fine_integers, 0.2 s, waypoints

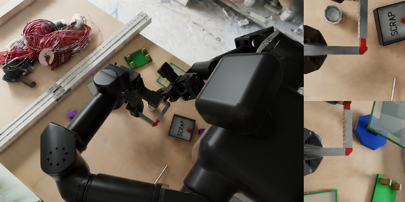R 293 -50 72, 48 24 -84, 7 -97 -23, 18. L 304 74 102, -24 19 -95, -8 97 22, 18. Camera 137 185 964, 17 -22 -96, -79 -62 0
29297,-4970,7206,-28012,-179,-7320,1801,30367,7449,10200,1537,-28840,-3044,1794

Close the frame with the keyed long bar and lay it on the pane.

29303,-4964,7215,-28018,-169,-7316,0,30435,6971,10130,1479,-28865,-3071,0
